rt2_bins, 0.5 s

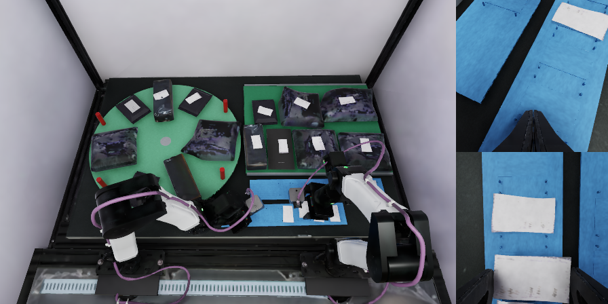R 169 -233 40, 0 37 -93, 100 4 2, 56. L 161 -61 15, 31 -66 -68, -91 -42 -1, 0. Camera -166 -7 965, 51 2 -86, 2 -100 -2

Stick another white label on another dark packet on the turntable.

0 127 128 127 128 128 130 107 128 128 129 127 128 128 255
